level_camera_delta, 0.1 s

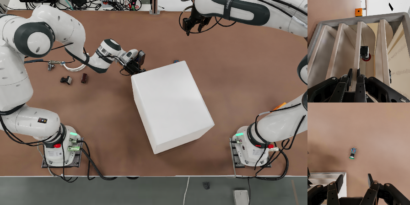R 210 726 678, -1 100 0, 94 1 34, 62. L 2 901 469, 76 18 -62, 14 -98 -11, 15. Camera 1063, 1 93 37, 100 -1 0

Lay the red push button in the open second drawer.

R500500500500500500501 L499500498500502499530
